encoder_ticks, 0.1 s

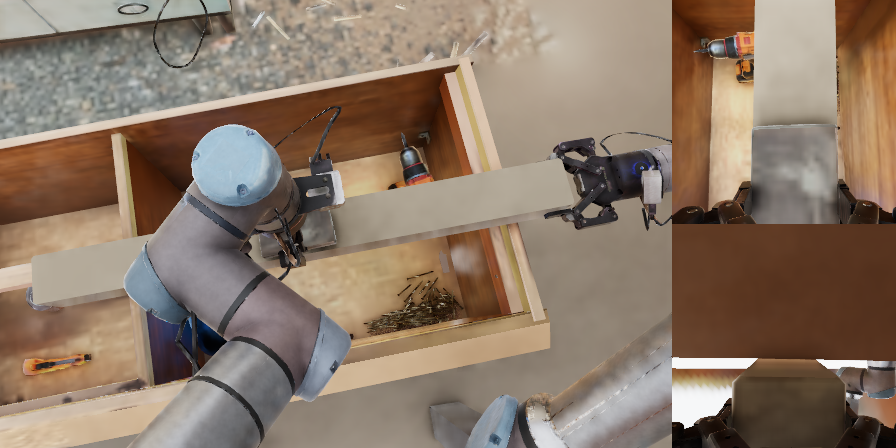R joints 42 -43 93 -55 -50 -176, 471 -379 438, -3 100 -4, -100 -3 1, 78. L joints 46 -76 114 -132 -94 -136, 459 24 480, 0 -10 -99, -100 -4 0, 68. Camera 292 -15 1229, 21 -3 -98, -14 -99 0
2523,1562,3109,1427,1479,40,78,2567,1181,3348,543,973,503,68

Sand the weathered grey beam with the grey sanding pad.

2523,1562,3109,1427,1479,40,49,2523,1225,3296,522,954,456,48
